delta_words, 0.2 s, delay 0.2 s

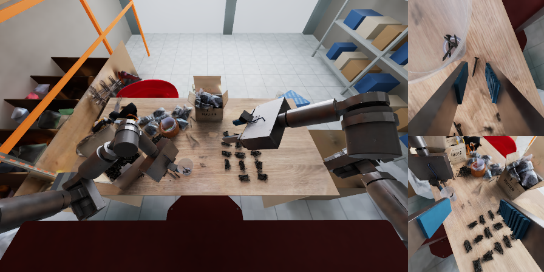R 95 390 270, -58 74 33, 50 0 87, 73. L -132 606 192, 29 95 -14, -44 0 -90, 25. Base. Head 0 57. Camera 634, 0 84 54, 100 0 0

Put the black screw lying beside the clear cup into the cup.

R right 0 open 1 L right 1 down 4 tipaway 0 close 2 B500500500 E500500
